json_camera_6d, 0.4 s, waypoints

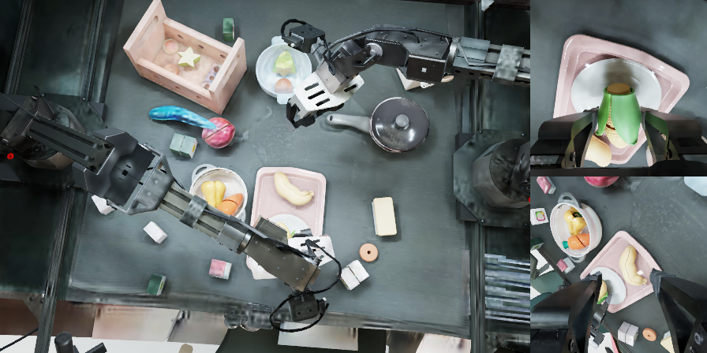R 63 -101 805, -46 38 80, 70 -40 59, 46. L 38 130 900, -8 -4 100, -97 24 -7, 45. Camera 939, 1 -21 -98
{"right": {"position": [0.063, -0.101, 0.805], "rotation": [-0.547, -0.833, 0.086, 0.701, -0.399, 0.591], "gripper": 0.046}, "left": {"position": [0.038, 0.130, 0.900], "rotation": [0.238, 0.970, 0.056, -0.968, 0.242, -0.069], "gripper": 0.045}}

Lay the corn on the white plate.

{"right": {"position": [0.062, -0.101, 0.805], "rotation": [-0.547, -0.832, 0.088, 0.702, -0.399, 0.590], "gripper": 0.046}, "left": {"position": [0.038, 0.129, 0.900], "rotation": [0.229, 0.972, 0.050, -0.970, 0.232, -0.071], "gripper": 0.063}}
